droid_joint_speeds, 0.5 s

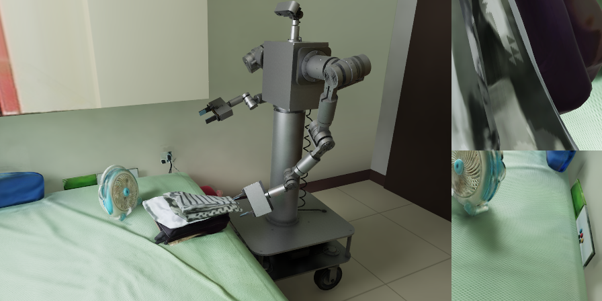R joints 60 -84 72 118 -46 -26 -153, 316 -406 440, 93 1 -37, 13 -95 30, 82. L joints -74 -115 104 -37 11 -27 132, 295 82 107, 73 -46 -49, -25 49 -84, 82. Camera 855 1408 923, -33 -88 -34, -94 35 0

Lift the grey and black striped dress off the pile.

[0.00, 0.00, 0.00, 0.00, 0.00, 0.00, 0.00, 0.00, -0.06, 0.00, 0.08, 0.06, -0.20, 0.01, 0.12, 0.00]
